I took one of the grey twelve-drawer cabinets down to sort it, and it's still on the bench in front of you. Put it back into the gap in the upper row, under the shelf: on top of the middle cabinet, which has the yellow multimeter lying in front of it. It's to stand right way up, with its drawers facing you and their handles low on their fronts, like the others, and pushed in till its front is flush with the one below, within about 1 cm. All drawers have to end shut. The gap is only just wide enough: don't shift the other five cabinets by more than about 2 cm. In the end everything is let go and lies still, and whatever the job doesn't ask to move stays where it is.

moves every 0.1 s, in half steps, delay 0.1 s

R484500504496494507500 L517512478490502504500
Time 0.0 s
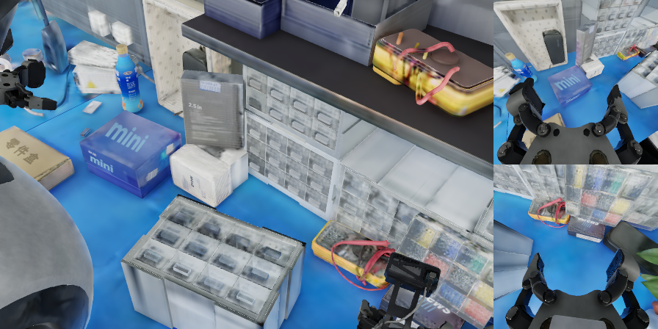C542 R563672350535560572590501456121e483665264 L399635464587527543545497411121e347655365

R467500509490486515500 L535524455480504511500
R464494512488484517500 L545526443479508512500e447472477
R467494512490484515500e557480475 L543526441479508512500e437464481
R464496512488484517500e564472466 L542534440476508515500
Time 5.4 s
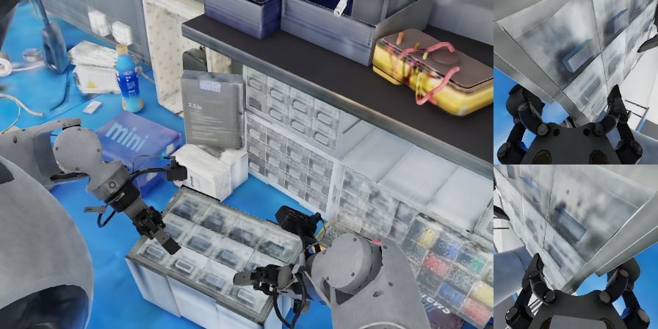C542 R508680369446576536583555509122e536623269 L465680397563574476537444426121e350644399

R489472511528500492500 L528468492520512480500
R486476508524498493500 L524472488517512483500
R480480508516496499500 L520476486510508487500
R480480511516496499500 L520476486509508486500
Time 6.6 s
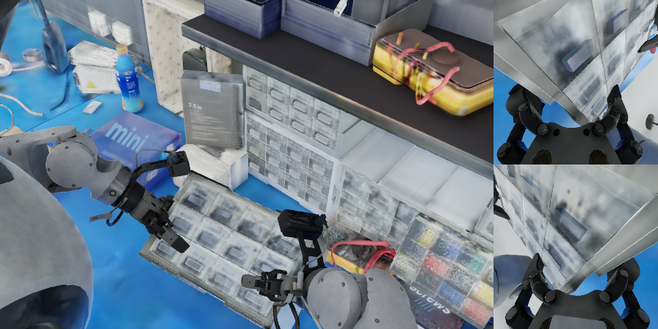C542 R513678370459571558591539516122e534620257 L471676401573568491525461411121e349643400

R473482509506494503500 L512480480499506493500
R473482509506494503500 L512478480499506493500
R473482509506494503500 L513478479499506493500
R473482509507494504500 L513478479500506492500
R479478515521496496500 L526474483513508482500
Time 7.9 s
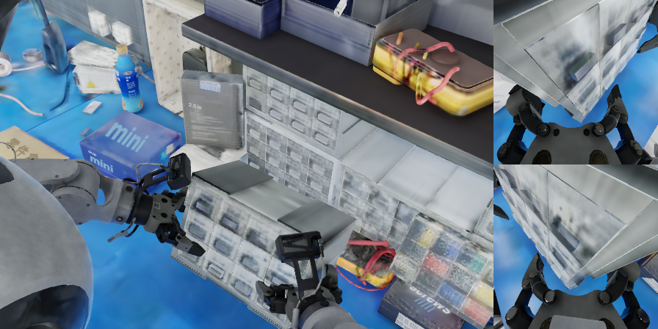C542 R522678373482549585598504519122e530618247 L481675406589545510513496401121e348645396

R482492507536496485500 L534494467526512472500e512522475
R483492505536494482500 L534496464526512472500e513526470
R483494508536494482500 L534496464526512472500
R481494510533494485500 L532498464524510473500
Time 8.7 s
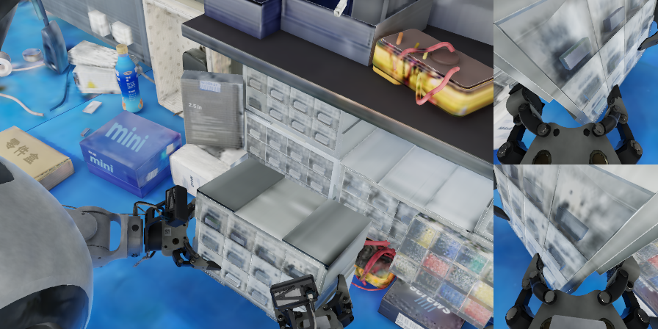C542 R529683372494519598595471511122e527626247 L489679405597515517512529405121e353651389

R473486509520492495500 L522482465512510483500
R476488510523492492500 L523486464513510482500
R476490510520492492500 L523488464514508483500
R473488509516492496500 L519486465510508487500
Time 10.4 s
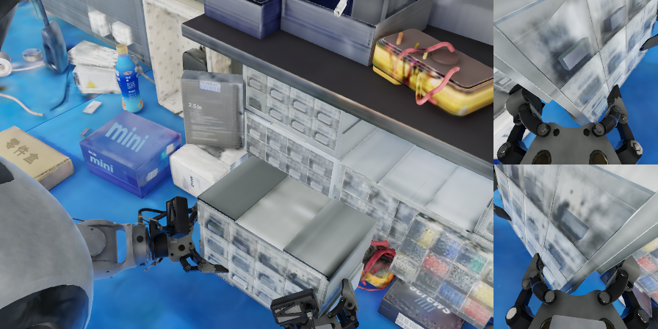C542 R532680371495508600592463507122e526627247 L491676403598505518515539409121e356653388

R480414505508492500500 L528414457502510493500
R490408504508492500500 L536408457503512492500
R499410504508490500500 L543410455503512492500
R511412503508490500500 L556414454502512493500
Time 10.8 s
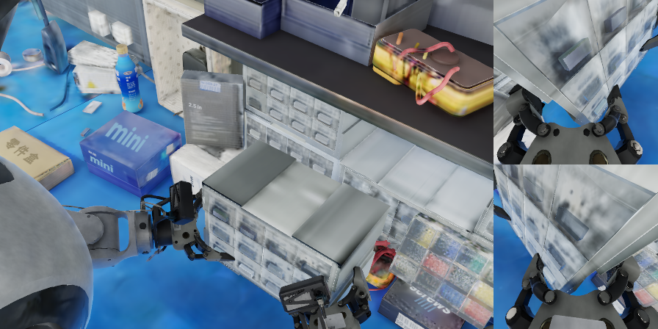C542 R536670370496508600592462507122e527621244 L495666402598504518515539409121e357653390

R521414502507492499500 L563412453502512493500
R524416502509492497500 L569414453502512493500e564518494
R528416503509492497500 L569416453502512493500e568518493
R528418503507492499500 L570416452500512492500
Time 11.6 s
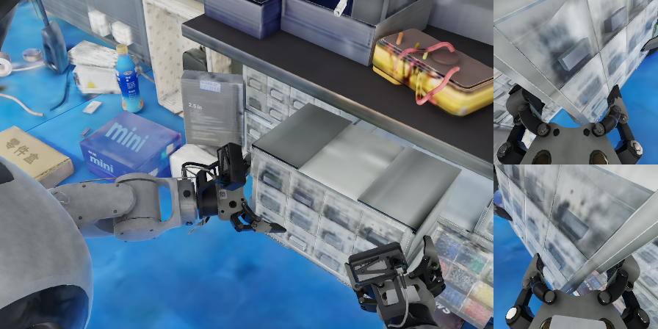C542 R558646367497506600592461505122e529610240 L518643400598502518515540410121e379656391

R508460520506492500500 L549458461501512496500
R498468521506490500500 L540468464501512496500
R488472520506490500500 L530472462501512496500
R484476521506490500500 L526474464501512496500
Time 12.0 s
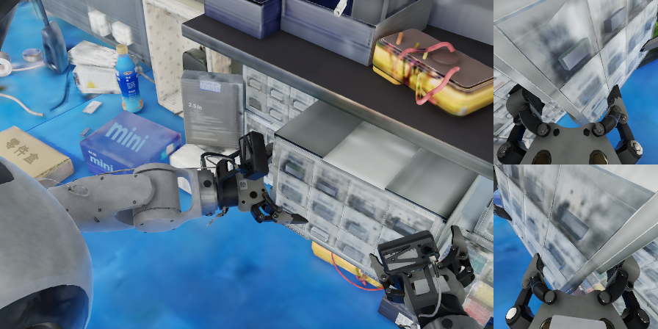C542 R566642367497506600592461505122e530611242 L526638400598502517515540410121e388656391

R483480522506490500500 L523478464501512496500
R480480522506490500500 L522478465501512496500
R478478524506492500500 L522478465501512496500
R477478522506492500500 L520478464501512496500
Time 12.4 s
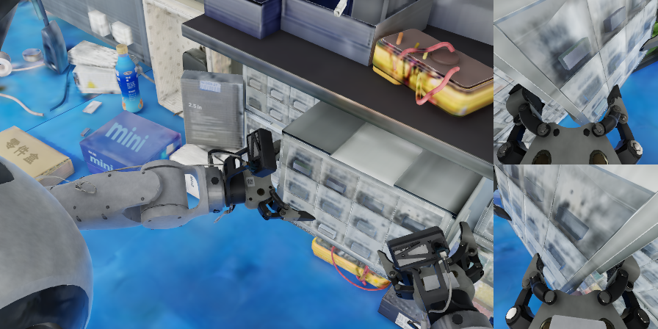C542 R569641369497506600592461505122e530613243 L528638402599502517515540410121e391655392

R477480522506490500500e501520513 L519478462500512497500
R477480522507490502500e501522513 L519478462500512497500
R473482521507490502500 L518478461501512496500
R467484518506490503500 L512482458501512496500
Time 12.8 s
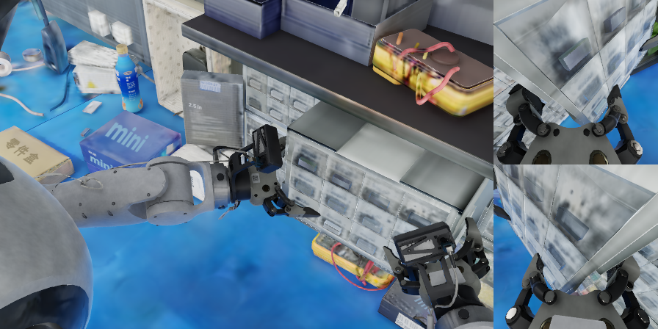C542 R571641370497506600592461505122e530614245 L530637403599502517515540410121e393654392

R466484516504490501500 L509482458501512496500
R464482515506490500500 L508482456501512496500
R464482515506490500500 L508482456501512496500
R464482515506490500500 L508482456501512496500
R464482515506490500500 L508482456501512496500
R464482515506490500500 L508482456501512496500
R471482519506488500500 L513482459501510496500
R480482522506488500500 L518482463500508494500
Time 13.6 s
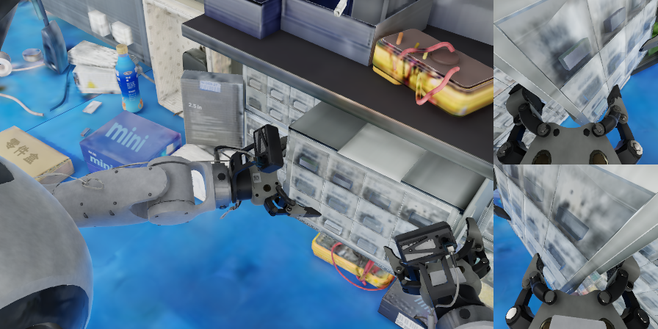C542 R571641370497506600592461505122e531615245 L530637403599502517515540410121e393654392

R485482531507490499500 L524480471502510493500
R488478537510490499500 L529476478504510493500
R490478532508490500500 L530476476503510494500
R488480528508490500500 L529476472503510494500
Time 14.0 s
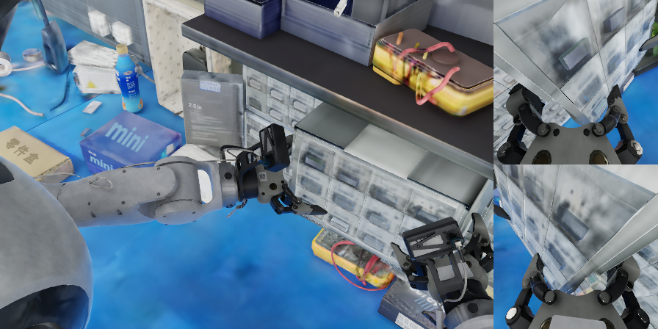C542 R575641373496506600591460506122e532618249 L534637405598501518516541410121e396654392

R486480522508492500500 L527478468501512496500
R484482521506492500500 L526480466501512496500
R481482521506492500500 L523480466501512496500
R477484525506492500500 L520480469501512496500
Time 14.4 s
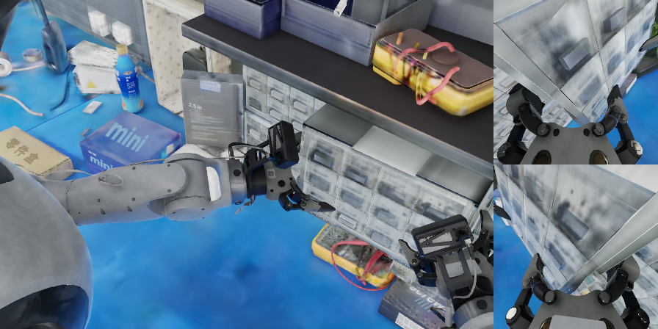C542 R577641374496505600591460506122e532620252 L537637406599501517515541410121e399653393

R476484527506494500500 L519480471501512496500
R474484525506494500500 L517480469501512496500
R474484525506494500500 L517480469501514496500
R474484525507494502500 L517478469500514494500
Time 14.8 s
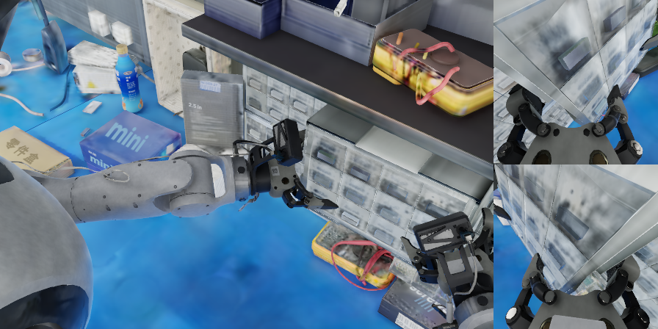C542 R579641375498505600591459504122e532620253 L538638408599501516514541410121e400652394

R471484525507492502500 L516478468500512494500
R471484522504492501500 L513478462501512496500
R470482518504492501500 L511478459501512496500
R469482517506492500500 L509478458501512496500
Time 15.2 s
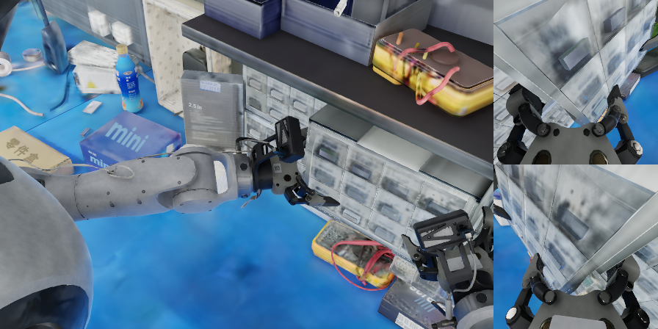C542 R579642376499505600591460503122e533621254 L539638410599501515514541410121e401651394

R467482518506490500500 L509478458501510496500
R467482518506490500500 L509478458501510496500
R467480518506490500500 L509478458501510496500
R466482516507490502500 L509478458501510496500
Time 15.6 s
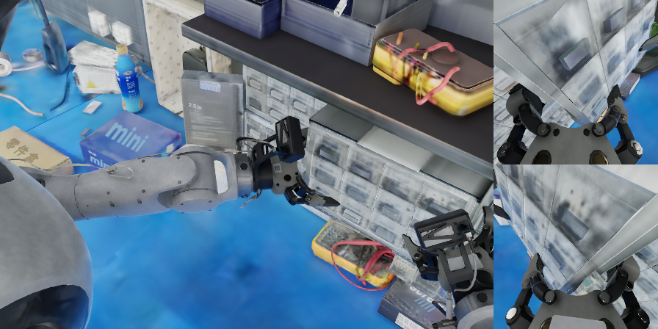C542 R580642376499505600591459503122e533621254 L539638410599501515513541410121e401651394

R466482516507490502500 L509478458501510496500
R470486521506492500500 L513482465501512496500
R474490528504494501500 L517486472501512496500
R478496538504496501500 L523492483501514496500
R482500542504496501500 L526494492501514496500
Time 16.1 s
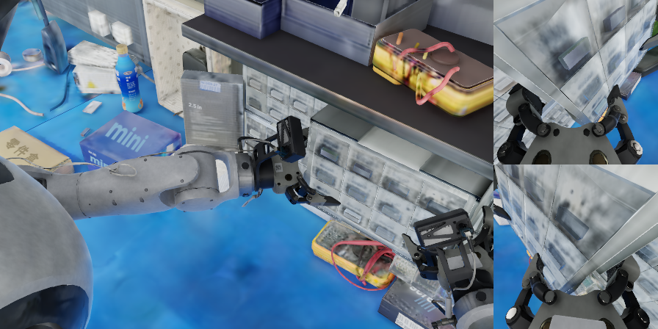C542 R580643378499505600591460503122e533622256 L540639412599501514512541410121e402650395

R488496545506494500500 L530490493500512497500
R492492547506494500500 L531488495500510497500
R495490547504494501500 L533488496500510497500
R496490545504494501500 L534486498500508497500
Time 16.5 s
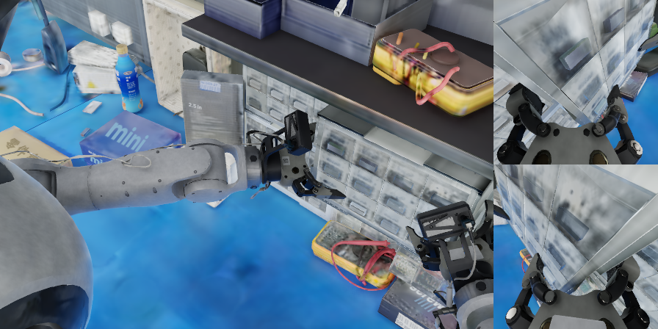C542 R584644383502505600591460501122e534625262 L545640418599500511510541410121e406648397

R498492533503496500500 L523490500499506499500
R498496521501498501500 L513496502500504500500
R501498510501500501500 L504498504499502501500
R506500503499504501500 L498502513499498501500
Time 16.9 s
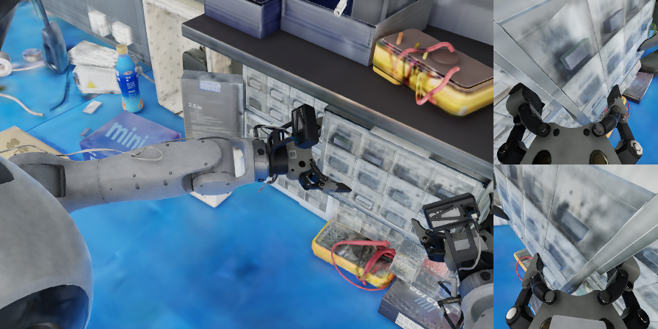C542 R587644386502505600592460500122e534626266 L547640421599501511510541409121e409646397

R508500503499510501500 L497502514499492501500
R511500503499516501500 L498500516497484503500
R513500504499524501500 L504498510497476503500
R511500509497530500500 L510494507499472501500
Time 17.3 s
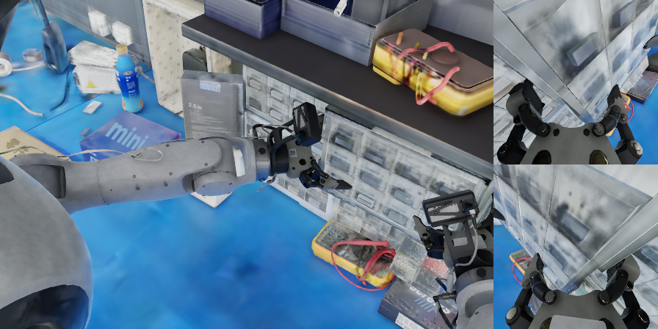C542 R589644387513506599591461490122e533626264 L547641424598503522519540410121e410646396

R507498510497530500500 L511496506499472501500
R504498510499528501500 L510498504499472501500
R501498510499520501500e490518498 L510500502499478501500
R498500507499514501500e493516501 L508500500499484501500
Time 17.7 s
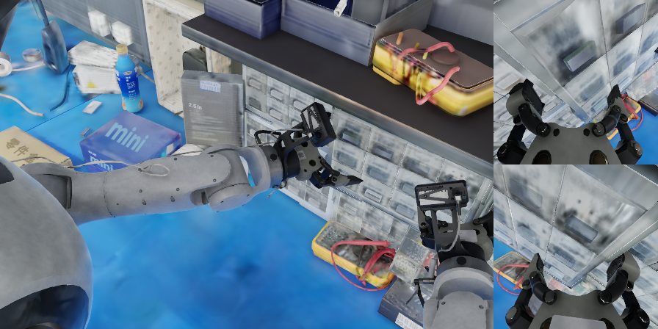C542 R591644388533508594588460473122e532628261 L548640425591504540536540416121e413647391

R489504500503518506500 L473500498499496501500
R476510490505520511500 L442500492500504500500
R466512485507520513500 L424504493500506500500
R480512488501512507500 L451506492
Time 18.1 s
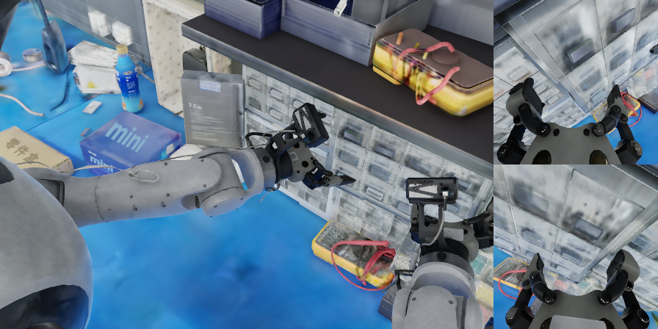C542 R588645387546507588585466459121e530630259 L540640424591504541536540416121e408650391

R480512488501512507500 L451502492500506500500e448522498
R483510483504520510500 L438502491500510500500
R471514484505522511500 L421504496497508500500
R479512490503512509500 L448502498
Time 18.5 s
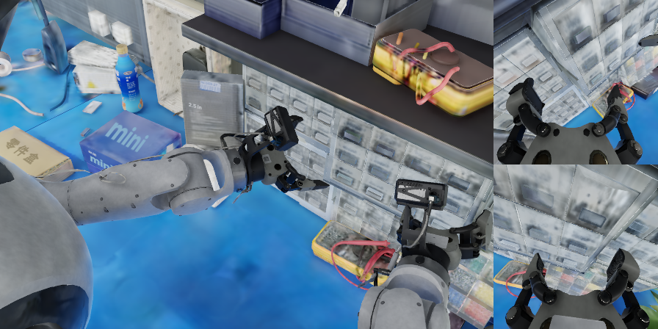C542 R585646383557508582580472447121e528632257 L528640422593504535531540413121e396654392

R473508504505508511500 L451500495500506500500
R472506508510514513500 L438500493500510500500
R457508514511516514500 L424502496500510500500
R469508511505510511500 L449502496500506500500
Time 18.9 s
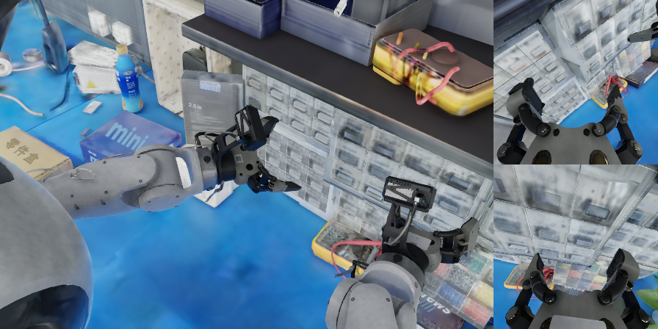C542 R580647384564508577576482438121e526635259 L517640421595504530526539412121e383655393

R463504528507504513500 L449502496500508500500
R458502540511506514500 L436500492499512499500
R443500553515506516500e472552555 L424502496500510500500
R458500538511504511500e475540538 L451502498500506500500
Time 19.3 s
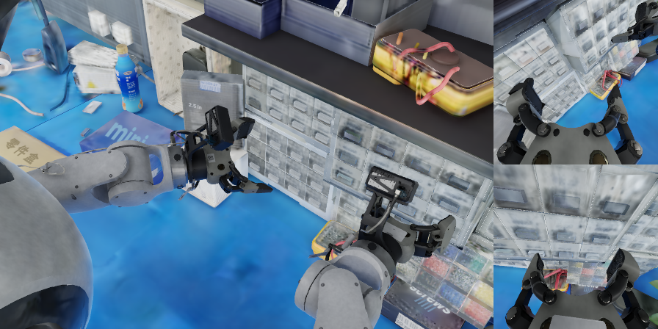C542 R572648391567509574575492434121e524641265 L506640419597504523520539410121e372654394

R468502542508502511500 L480502500
R475502552508502511500 L496500499
R486500552507500507500
R506500538e485518542
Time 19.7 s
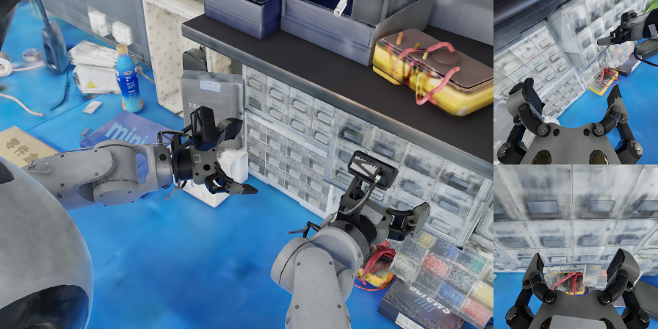C542 R566648400566509574575501433121e520647274 L503640419597503522519539410121e367653395

R526500530e488512537
R532502530
R536502529
R534502526
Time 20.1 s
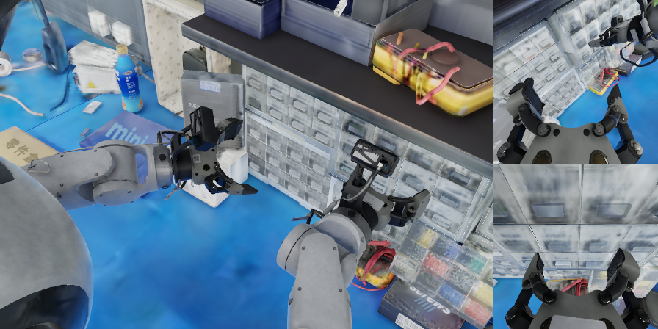C542 R570648406566508575575501434122e519648281 L503640419597503522519539410121e367653395

R528502520
R500500500500500500500
R500500500
R490504493
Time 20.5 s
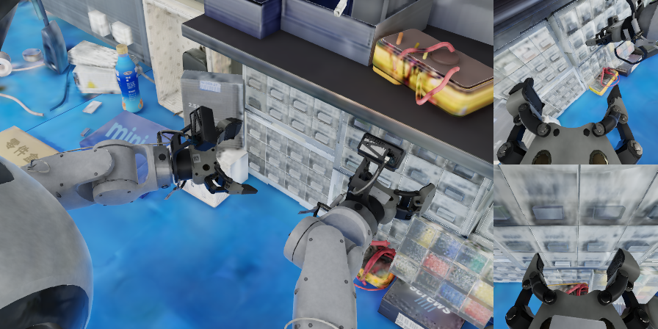C542 R571647407566508575575501434121e519648283 L503640419597503522519539410121e366653395

R499504496
R499502496
R501504496
R500504497
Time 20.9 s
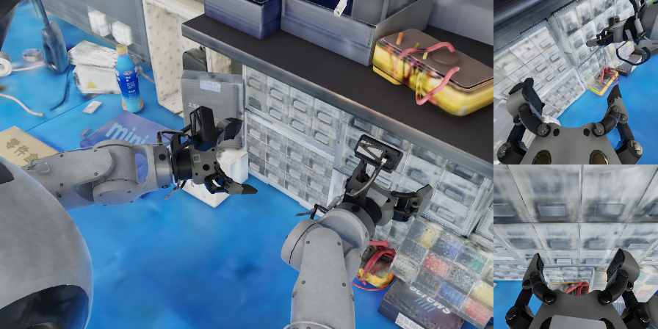C542 R570647407566508575575501434121e519648282 L503640419597503522519539410121e366653395

R500504492
R502506484499504501500 L500498500
R513504499
R518502516
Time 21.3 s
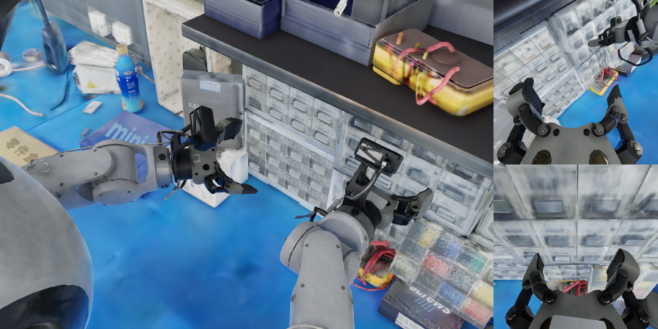C542 R571648406567509574574501433121e519648281 L503640419597503522519539410121e366653395

R521500522
R514500514
R511500511
R514500512
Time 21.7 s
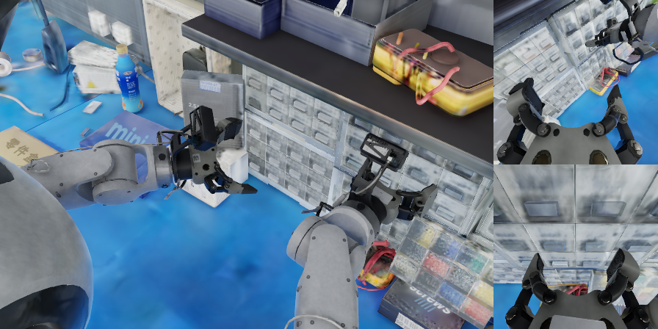C542 R574648409567509574574501433121e519648285 L503640419597503522519539410121e366653395

R514500512
R513500510
R513502510
R513502510
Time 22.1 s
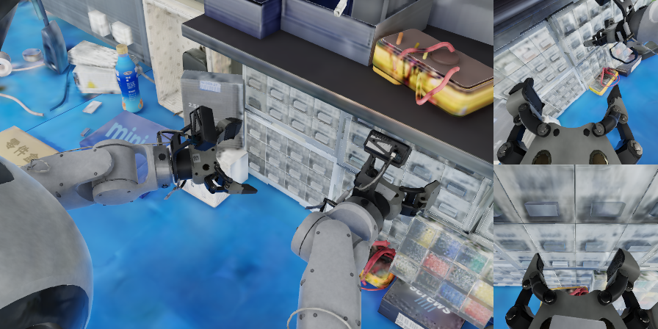C542 R576648411567509574574501433121e519648287 L503640419597504522519539410121e366653395

R511502509
R510502504
R507502502
R504502499
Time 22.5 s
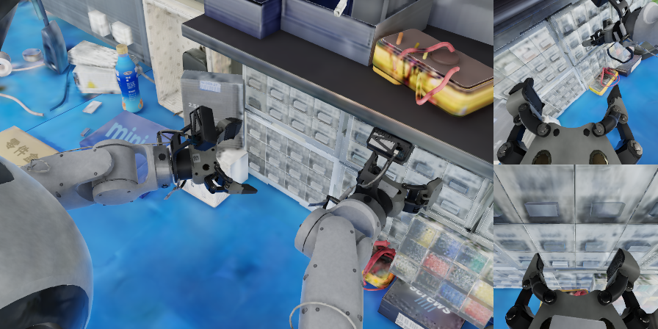C542 R577648412567509574574501433122e520647288 L503640419597504522519539410121e366653395

R504502499
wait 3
R504502499
R496498470
R490494440
R488496433
R488498431
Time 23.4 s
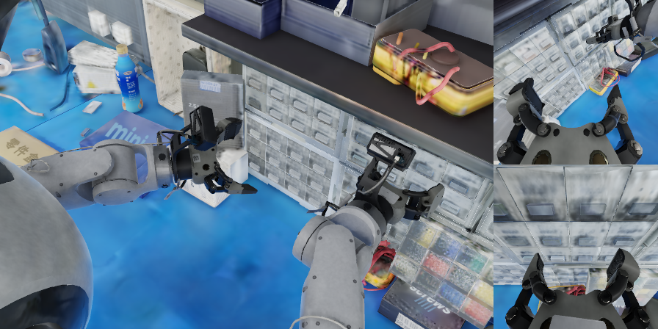C542 R575647406567508574574502433121e520647282 L503640419597504522519539410121e366653395

R487496432
R488496436
R494500459
R495500466
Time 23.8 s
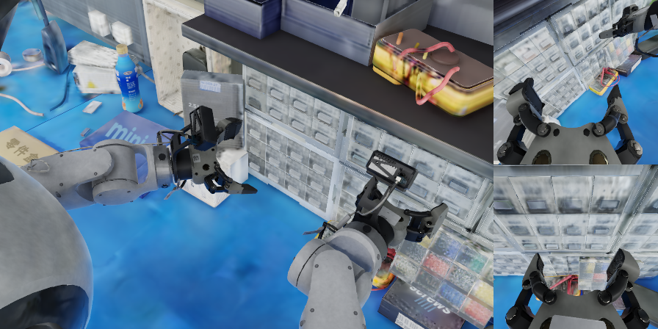C542 R573646393567509574574501433121e520647269 L503640419597504522519539410121e366653395

R493498467e489504472
R493496467499502501500e489504472
R495502474
R496500479
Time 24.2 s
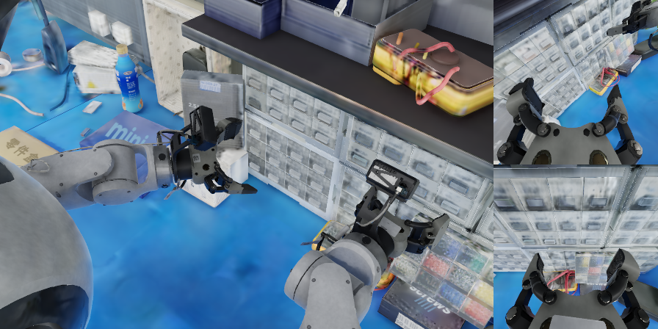C542 R571645388567509574574502433121e519646264 L503640419597504522519539410121e366653395

R499500482
R499498482
R497498483
R497500483
